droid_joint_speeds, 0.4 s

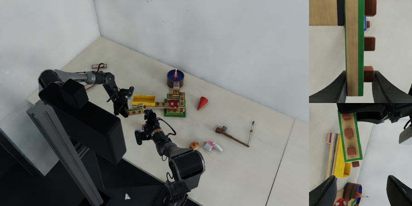R joints 54 76 -19 0 -35 -89, 210 -15 179, 57 76 -32, 21 24 95, 57. L joints -21 84 -45 -33 52 60, 208 114 120, -2 -44 -90, -88 -41 23, 26. Camera -346 -411 1176, 51 33 -79, 53 -85 -1

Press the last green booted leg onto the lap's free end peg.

[0.11, 0.30, -0.05, -0.03, -0.24, -0.20, 0.41, 0.00, 0.00, 0.00, 0.00, 0.00, 0.00, 1.00]
